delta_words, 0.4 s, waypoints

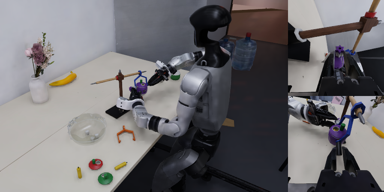R 34 610 1110, -79 46 -40, -54 -25 80, 14. L -57 607 1032, -23 -14 96, 16 -98 -10, 21. Camera 718, 0 52 85, 100 0 0

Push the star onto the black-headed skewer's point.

R away 1 tipaway 0 close 14 L right 2 down 1 away 1 cw 1 open 11
